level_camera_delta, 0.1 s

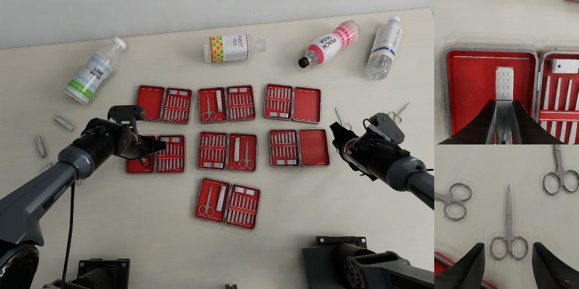R 354 657 146, 34 92 22, 53 0 -85, 42. L -213 664 150, 0 99 11, 100 0 3, 13. Camera 702, -1 97 24, 100 1 0

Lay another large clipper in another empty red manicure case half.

R520517511499500500482 L506509501500501500487
